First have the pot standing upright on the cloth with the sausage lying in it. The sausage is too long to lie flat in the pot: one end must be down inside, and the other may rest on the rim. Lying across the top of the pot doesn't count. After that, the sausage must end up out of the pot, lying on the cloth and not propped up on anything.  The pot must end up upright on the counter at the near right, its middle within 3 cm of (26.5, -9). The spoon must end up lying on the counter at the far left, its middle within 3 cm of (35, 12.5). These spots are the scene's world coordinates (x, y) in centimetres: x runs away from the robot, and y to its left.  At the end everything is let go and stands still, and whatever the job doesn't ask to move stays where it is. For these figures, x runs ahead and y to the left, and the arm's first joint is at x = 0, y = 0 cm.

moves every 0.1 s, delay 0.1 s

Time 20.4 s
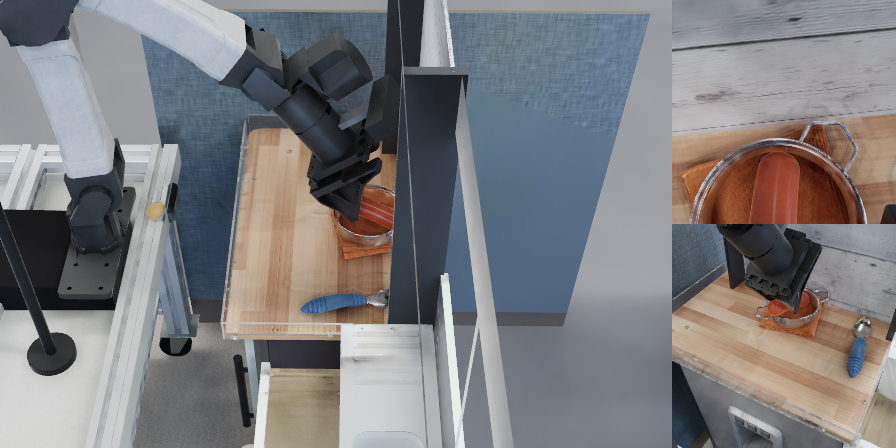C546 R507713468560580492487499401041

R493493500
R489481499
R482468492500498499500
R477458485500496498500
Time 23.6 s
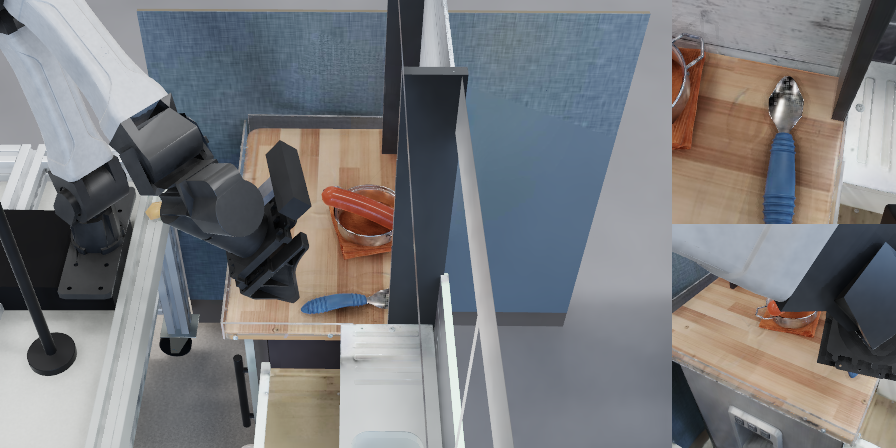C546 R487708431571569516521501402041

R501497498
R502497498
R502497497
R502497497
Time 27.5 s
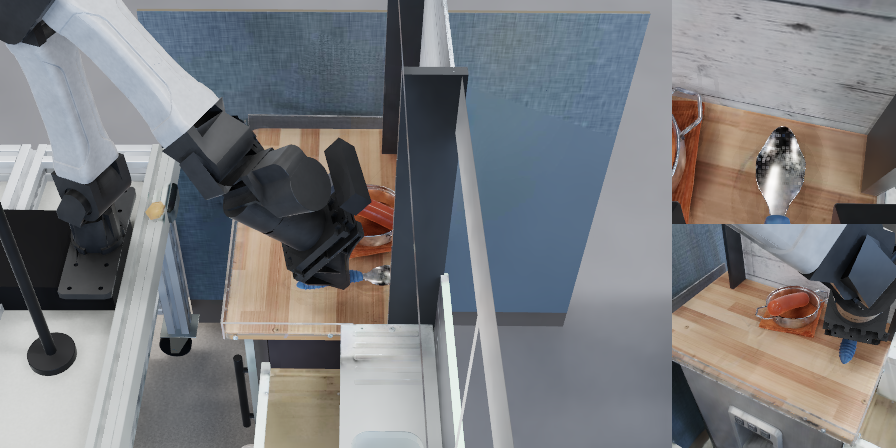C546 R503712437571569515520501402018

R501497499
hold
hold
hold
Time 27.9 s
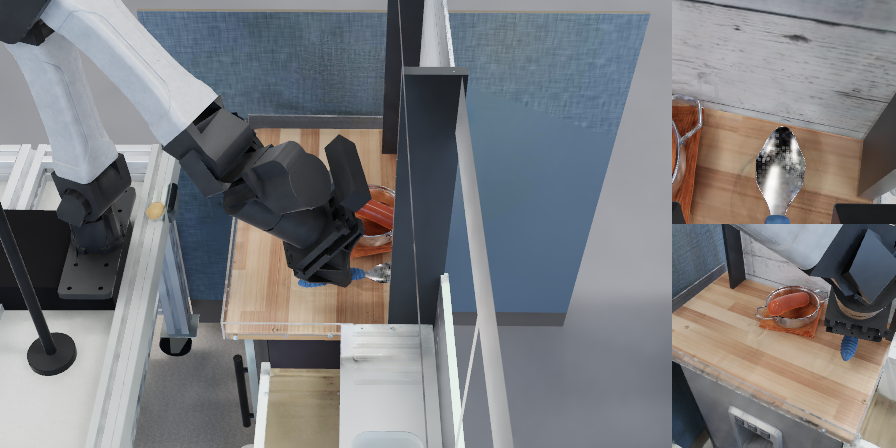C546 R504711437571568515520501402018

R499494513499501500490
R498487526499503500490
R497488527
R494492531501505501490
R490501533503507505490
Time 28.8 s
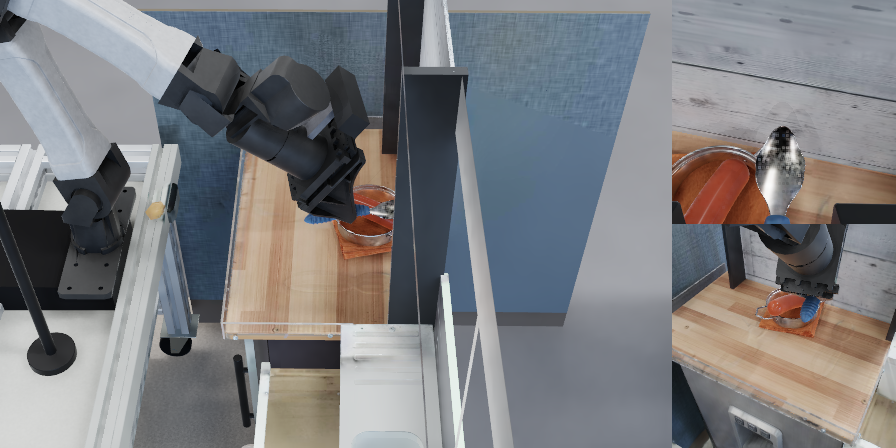C546 R505700458575565511516498401018

R493509534501510505490
R495510533501511505490
R496510532501511504490
R498512533500511503490
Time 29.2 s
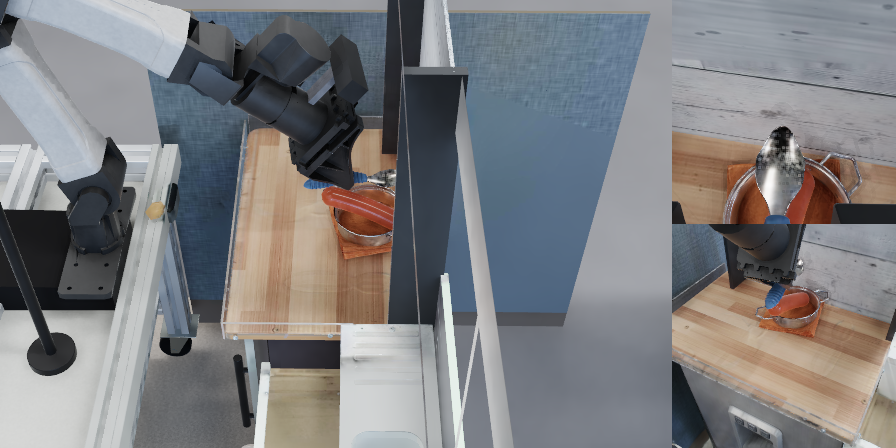C546 R505700470574567510514500401018

R501514533500511503490
R503516533500511502490
R506518532500511500490
R509520531500511499490
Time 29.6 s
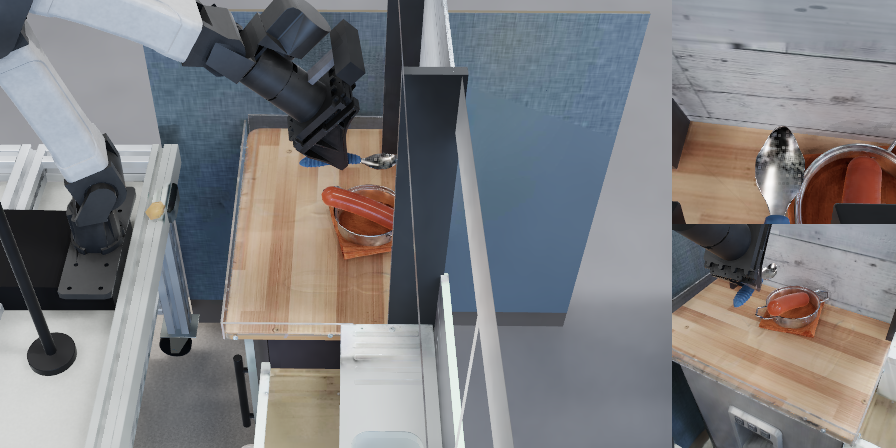C546 R503705484571570505508499400018

R511518526500509498490
R511520519501508497490
R511522513501507495490
R508523509501505495490
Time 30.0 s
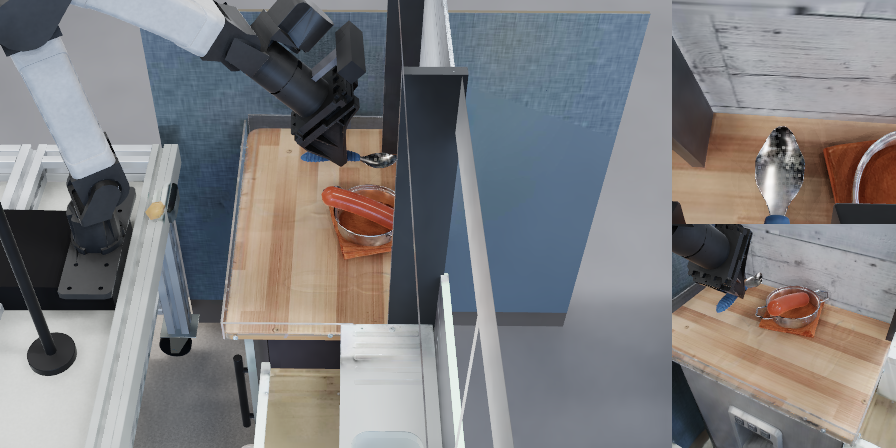C546 R503710491570571501503498400018

R503527505501503497490
R498526500
R498522499
R498518500
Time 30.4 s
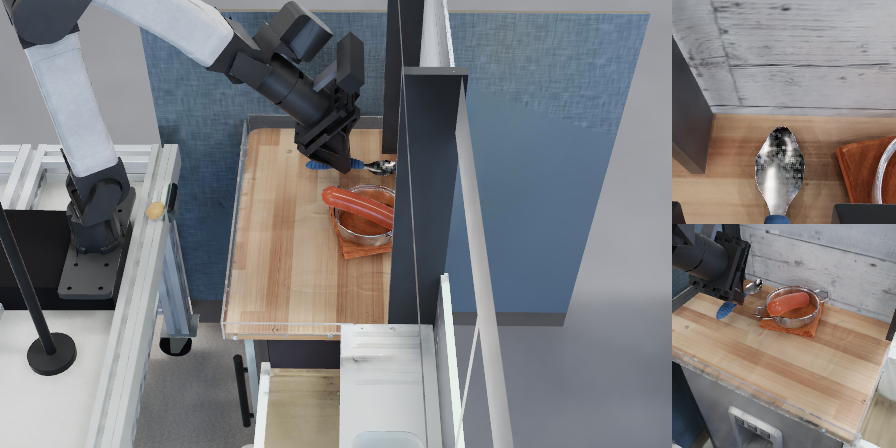C546 R504716493572569499500499400018

R498516500
R497515499499500500504
R496514499
R496513499499500501519
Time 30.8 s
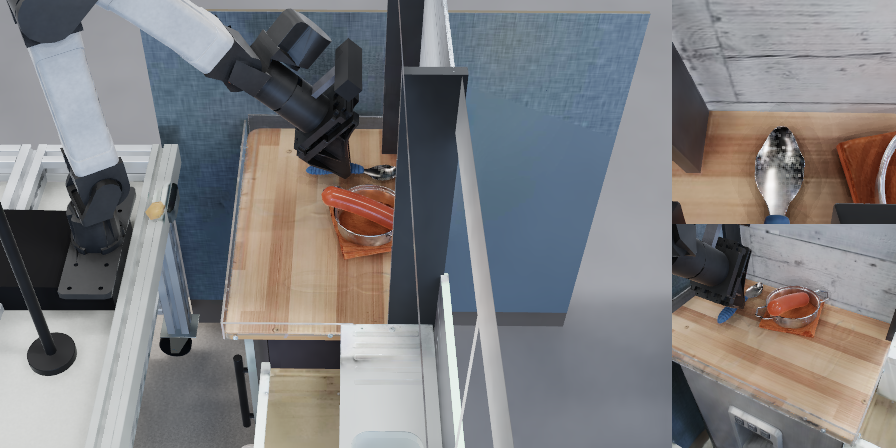C546 R504718492573568499499500400018

R495512499499500501519
R495513499499500501514
R494513498
R494513498
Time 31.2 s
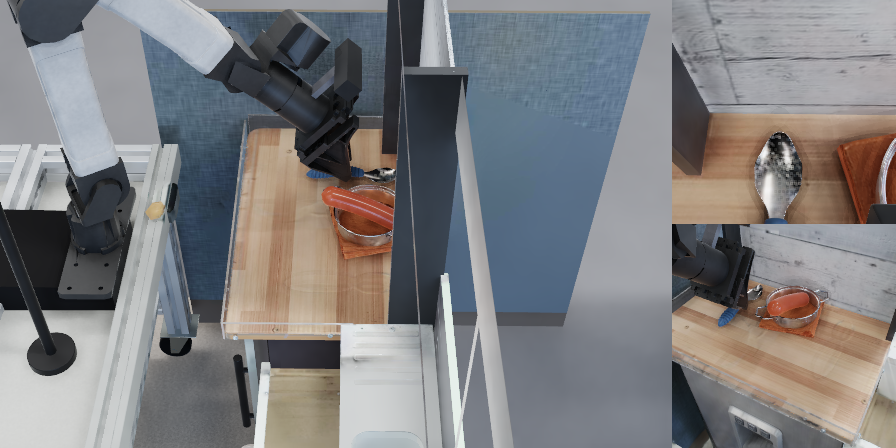C546 R505718493574567499499500400035

R495511498
R498506500
R493495498
R486486495
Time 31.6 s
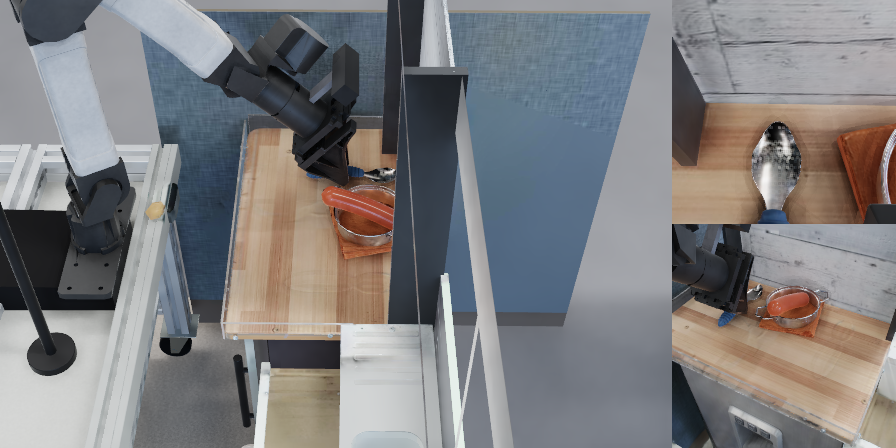C546 R504720492574568499499499400035

R475474482499501502500
R467465470500503503500
R467468460499504504500
R468479455498504507500
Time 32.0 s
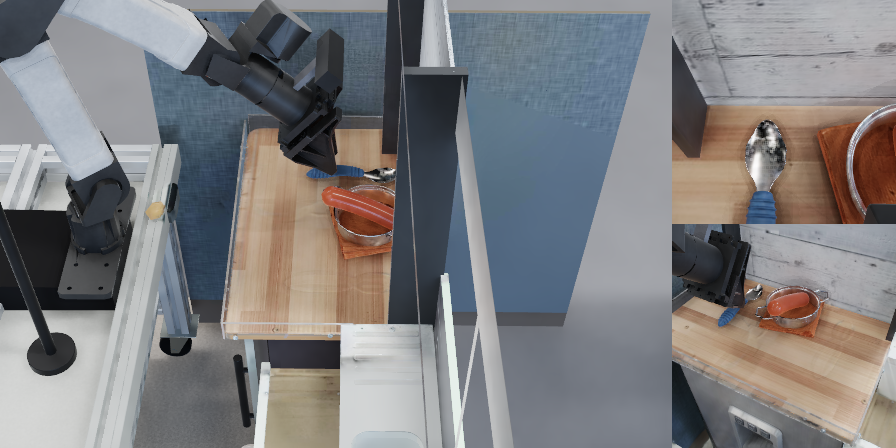C546 R499710488576565499497501400035

R469493459497503510500
R474500460497501512505
R481501463498500511505
R487499466499499509500
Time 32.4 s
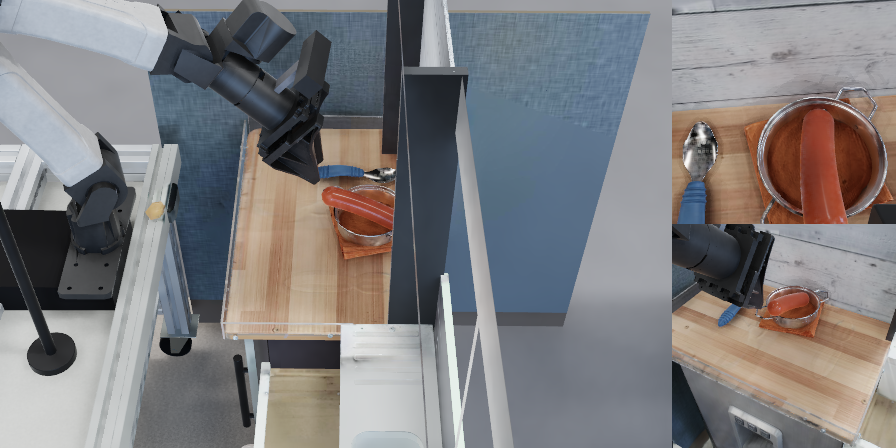C546 R494704474573568492489500401038

R491496477500497506500
R496494484501496504500
R500492488501496502500
R502492489501497501500
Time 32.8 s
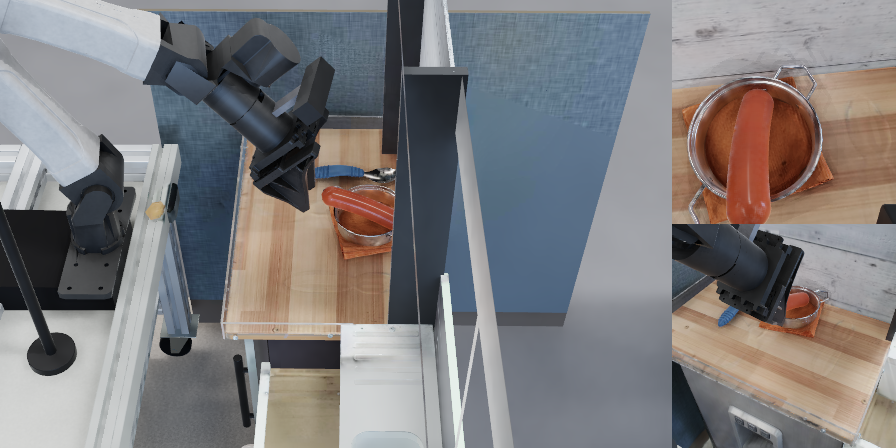C546 R491706465568573489485499401040

R503492491501497500500
R503493492501497500500
R504493493501497500500
R504493493
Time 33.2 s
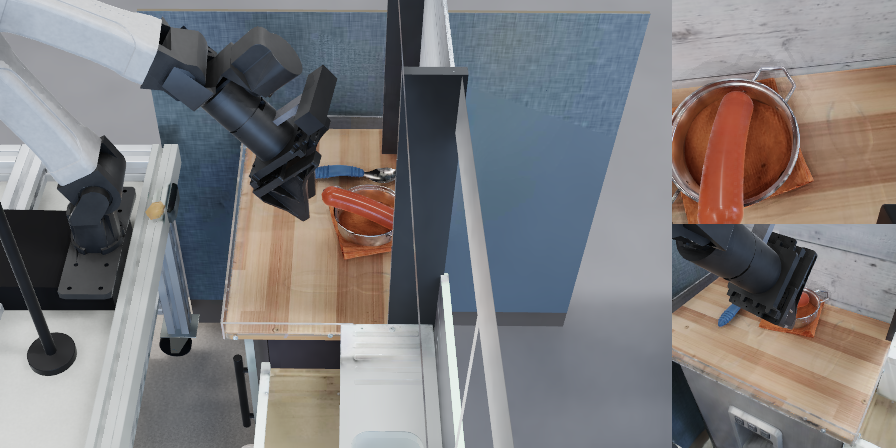C546 R492706461567574489485499401040

R505493493
R505492495500498499500
R505491497
R506490500500497498500
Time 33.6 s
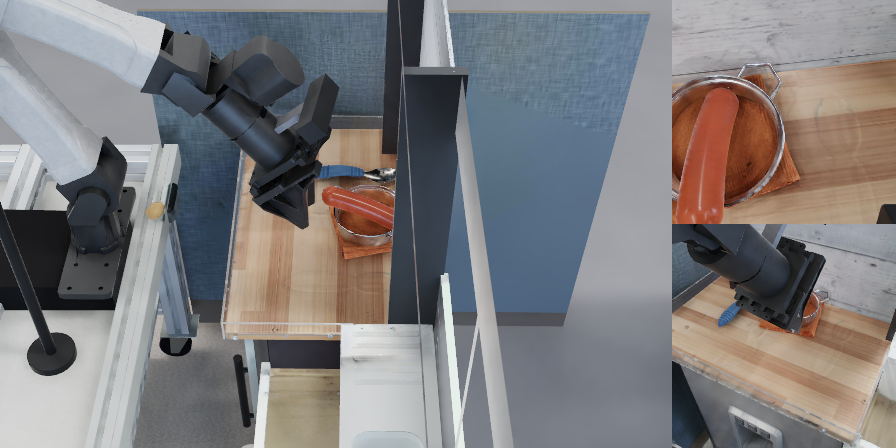C546 R491707459566575488484498401040

R506489500501498498500
R506489500501498498500
R505490500
R503492500
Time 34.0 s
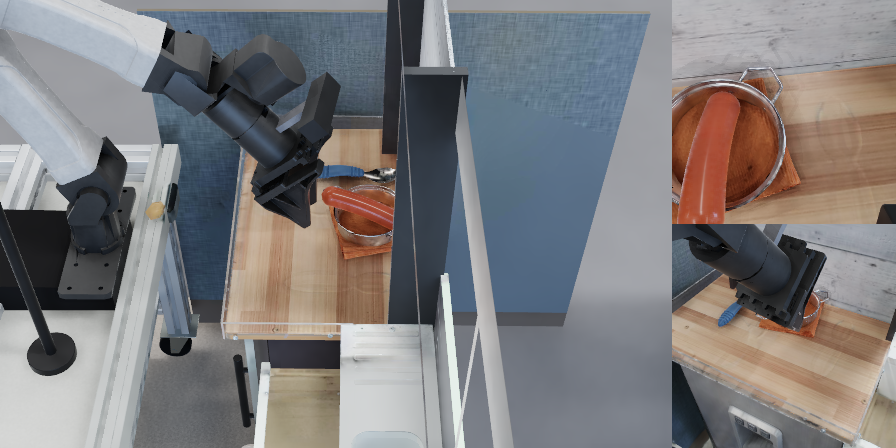C546 R492706459566574489485499401040

R500497501
hold
hold
hold
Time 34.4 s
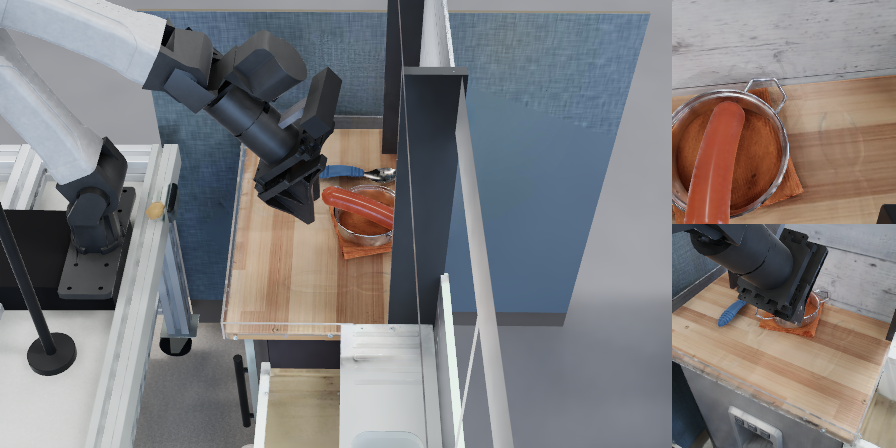C546 R493705459567573490487499401040

hold
hold
R500498499
R501498499
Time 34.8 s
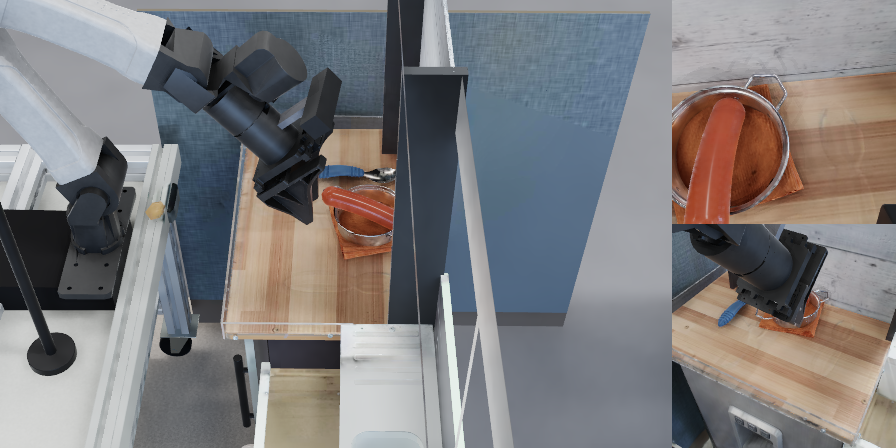C546 R493705459567574491487499401040

hold
hold
hold
hold
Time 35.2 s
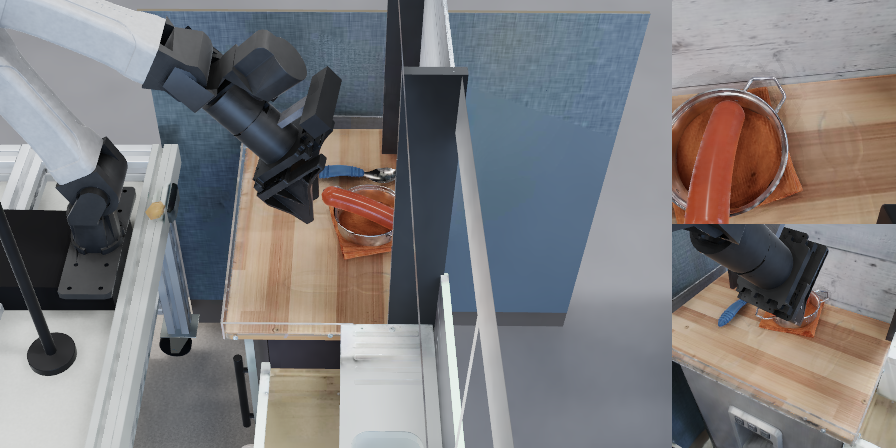C546 R493704459567574490487499401040

R515502498
R529504496
R538505495
R544507495
R547509496500499496500
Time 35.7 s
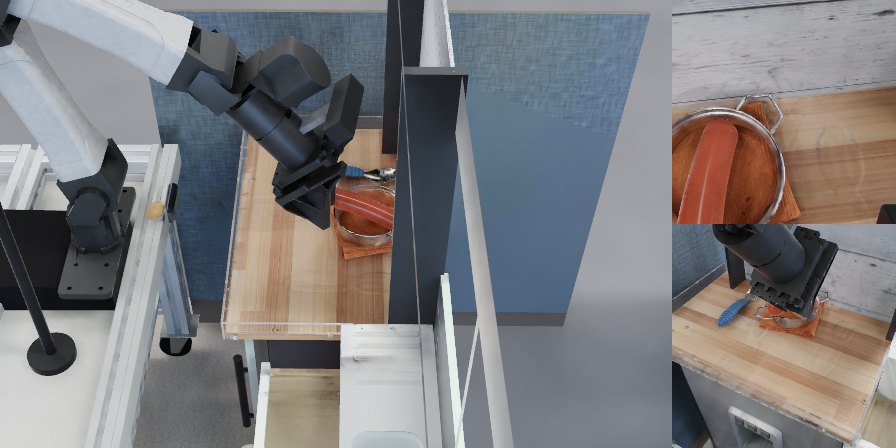C546 R501707457564576490486499401040

R544509496500499496500
R534515497500499496500
R525519498500499496500
R516521499500499496500
